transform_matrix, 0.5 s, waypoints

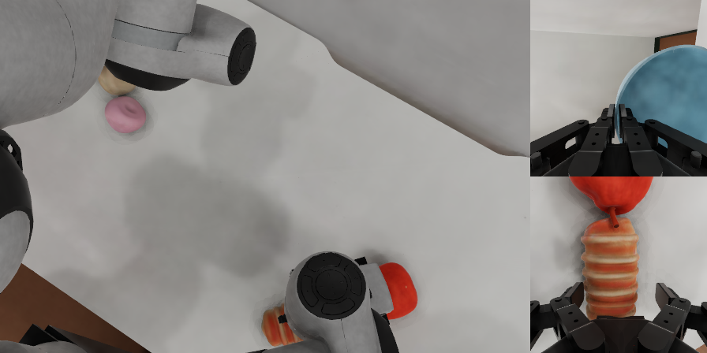R 286 -19 38, 0 -1 -100, -64 -77 1, 80. L 463 515 224, -1 94 -35, 1 -35 -94, 5. Camera 162 -17 1010, 27 17 -95, 54 -84 0
right matrix: 0.768 -0.641 0.001 0.286 -0.641 -0.768 -0.011 -0.019 0.007 0.008 -1.000 0.038; gripper: 0.080
left matrix: 1.000 0.009 -0.010 0.463 0.012 -0.354 0.935 0.515 0.005 -0.935 -0.354 0.224; gripper: 0.005

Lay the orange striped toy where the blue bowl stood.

right matrix: 0.759 -0.651 -0.007 0.295 -0.651 -0.759 0.002 -0.013 -0.007 0.002 -1.000 0.022; gripper: 0.027
left matrix: 1.000 -0.002 -0.003 0.457 0.000 -0.752 0.659 0.524 -0.004 -0.659 -0.752 0.214; gripper: 0.000
